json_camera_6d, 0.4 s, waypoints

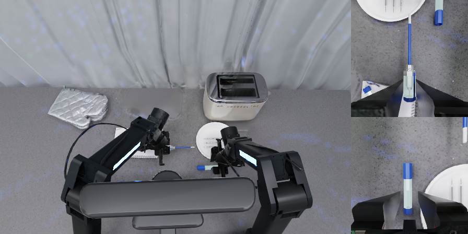R 154 201 894, -29 44 85, -2 -89 46, 31. L -31 124 867, 29 38 88, 5 91 -41, 18. Camera 929, -2 -47 -89
{"right": {"position": [0.154, 0.201, 0.894], "rotation": [-0.957, -0.112, -0.269, -0.025, -0.889, 0.456], "gripper": 0.031}, "left": {"position": [-0.031, 0.124, 0.867], "rotation": [0.955, -0.165, -0.245, 0.051, 0.909, -0.413], "gripper": 0.018}}

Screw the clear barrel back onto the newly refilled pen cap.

{"right": {"position": [0.153, 0.216, 0.917], "rotation": [-0.955, -0.114, -0.273, -0.027, -0.886, 0.464], "gripper": 0.032}, "left": {"position": [-0.031, 0.124, 0.867], "rotation": [0.955, -0.165, -0.245, 0.051, 0.909, -0.413], "gripper": 0.000}}
